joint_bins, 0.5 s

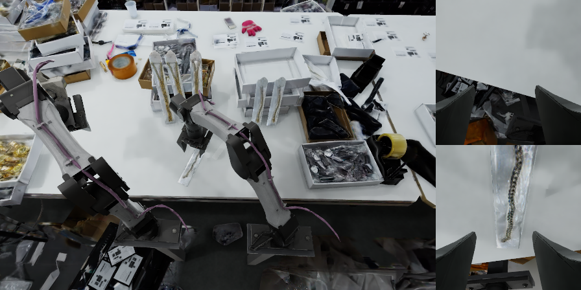R joints 45 132 116 -71 1 62, 296 103 64, 6 2 -100, -30 -95 -4, 64. L joints 47 89 103 -76 14 23, 239 446 270, 48 17 -86, 34 -94 1, 70. Camera -153 -22 878, 51 3 -86, 5 -100 0

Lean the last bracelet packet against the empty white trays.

128 129 116 141 129 128 187 128 128 128 128 128 128 204
